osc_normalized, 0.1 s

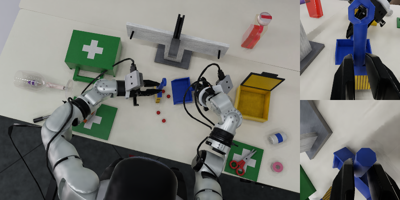R 385 -78 29, 47 39 -79, -55 -57 -60, 14. L 340 41 75, 31 -92 -22, -94 -33 4, 14. Camera 74 -2 940, 25 6 -97, 24 -97 0

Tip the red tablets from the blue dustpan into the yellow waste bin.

[0.009, 0.002, 0.012, 0.015, -0.015, -0.001, 1.00, 0.003, 0.003, -0.025, 0.004, -0.015, 0.004, 1.00]
